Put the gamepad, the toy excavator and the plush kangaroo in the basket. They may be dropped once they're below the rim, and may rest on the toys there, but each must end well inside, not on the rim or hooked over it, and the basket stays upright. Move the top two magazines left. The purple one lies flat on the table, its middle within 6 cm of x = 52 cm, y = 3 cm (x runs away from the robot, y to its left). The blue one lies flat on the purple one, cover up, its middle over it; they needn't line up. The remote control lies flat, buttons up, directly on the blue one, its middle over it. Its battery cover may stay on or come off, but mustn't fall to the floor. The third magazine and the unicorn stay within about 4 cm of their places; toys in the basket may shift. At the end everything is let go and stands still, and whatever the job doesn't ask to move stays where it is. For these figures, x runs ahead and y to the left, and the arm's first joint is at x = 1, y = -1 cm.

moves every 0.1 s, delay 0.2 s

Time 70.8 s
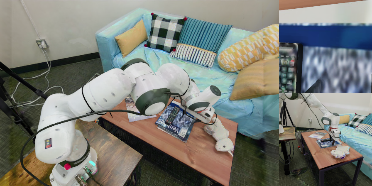C547 R587720387486599509582517446079e508589339

R476499512501497501500
R471499514501496501500
R464499517501495502500
R459498520501494502500
R456498519501493503500
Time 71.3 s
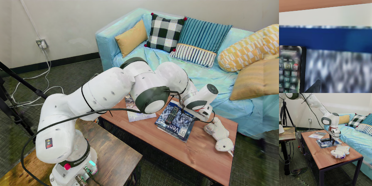C547 R586721390487599509584515447080e507588341

R455498518500493503500
R455498516500493503500
R455498514500493503500
R455498513501493503500
R455498512501493503500
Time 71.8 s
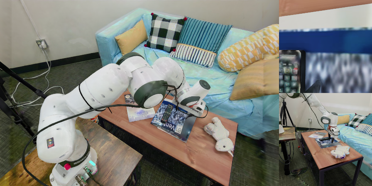C547 R577721397487599508587515453080e505585344

R454498511501493503500
R454498510500493503500
R453498509500493503500
R453498508500493503500
R453498508500494503500
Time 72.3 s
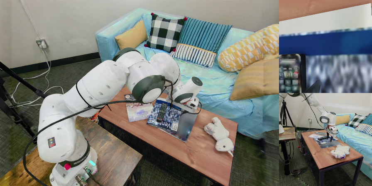C547 R568721402487599507590515458080e502582346

R453498507500494503500
R453498506500494503500
R453498506500495503500
R453498505500495503500
R453498505500495503500
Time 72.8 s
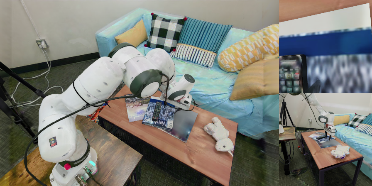C547 R560721407486599506592515463080e500579348

R452498504500496503500
R452499504500497503500
R452499503500497503500
R451499502499498503500
R451498502499498503500
